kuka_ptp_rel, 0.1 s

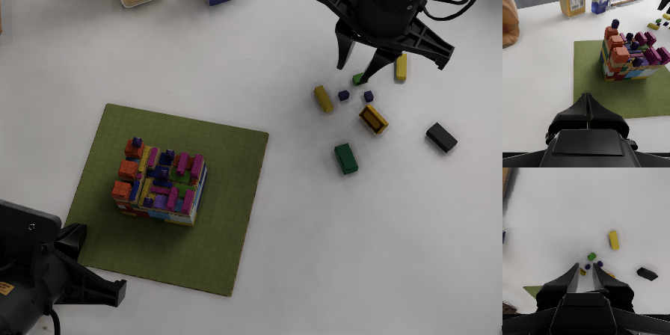R joints 21 120 -77 16 56 38, 375 -211 40, -5 24 -97, -69 -71 -14, 23. L joints -32 103 -15 1 -43 2, 272 132 13, 62 -40 -68, -54 -84 0, 0. Camera 8 -3 688, 39 -9 -92, -27 -96 -2

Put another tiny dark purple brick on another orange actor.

R: PTP_REL {A1 -0.52, A2 0.02, A3 0.09, A4 1.40, A5 0.49, A6 2.47}
R: GRIP(22.4)
L: PTP_REL {A1 -0.18, A2 0.02, A3 -0.07, A4 -0.20, A5 0.04, A6 0.03}
